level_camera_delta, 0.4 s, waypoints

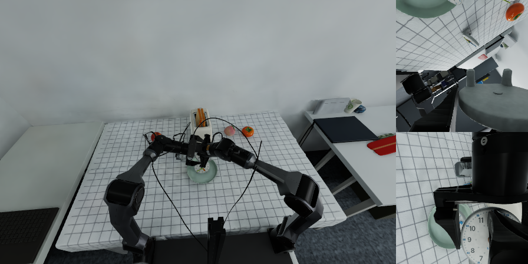R -16 620 443, -45 74 50, 17 -48 86, 0. L 12 643 451, 88 47 11, 17 -52 84, 92. Camera 874, -2 74 67, 100 2 0

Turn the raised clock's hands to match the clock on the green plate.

R513488483499500499500 L499500501500500500486
